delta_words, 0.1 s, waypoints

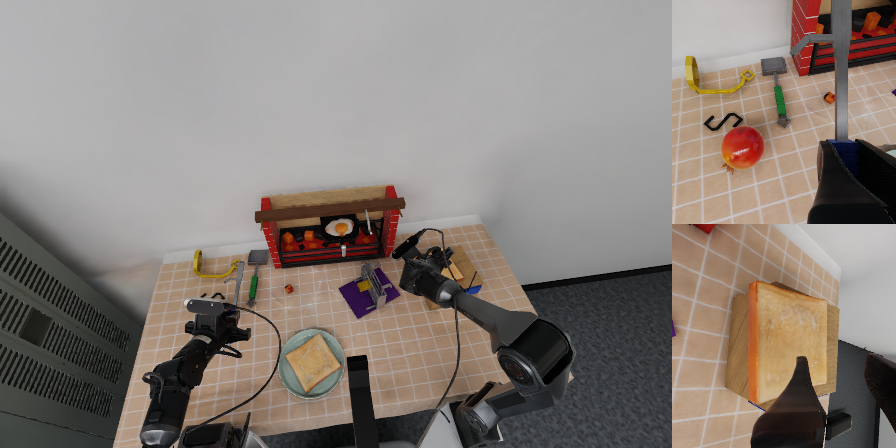R 247 751 490, 45 67 59, 67 -69 27, 46. L -274 726 337, 10 62 78, 99 1 -14, 18. Camera 939, -2 76 65, 100 3 0

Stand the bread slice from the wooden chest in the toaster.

R left 28 down 33 near 28 tipaway 8 ccw 5 tipright 1 open 1 L right 0 tipaway 0 close 18
